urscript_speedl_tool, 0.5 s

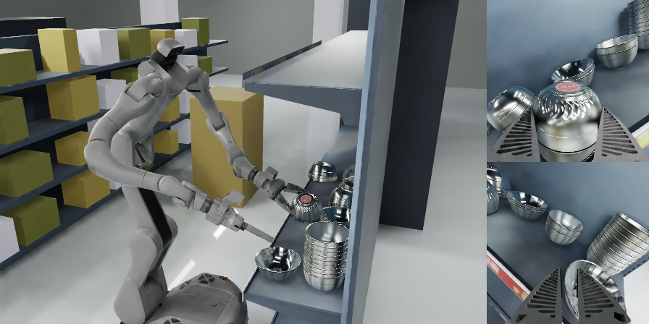R 90 801 1395, 87 48 -7, 16 -42 -89, 29. L 255 839 1765, 80 32 -51, -60 34 -72, 118. Base. Camera 898, 0 34 94, 100 0 0

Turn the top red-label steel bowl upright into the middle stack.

speedl(in_tool([0.095, -0.132, 0.009, 0.27, -0.10, 0.91]), a=5) # right
rq_move(255) # right
speedl(in_tool([0.000, 0.000, 0.000, 0.00, 0.00, 0.00]), a=5) # left
rq_move(51) # left
set_base([0.000, 0.000, 0.000])
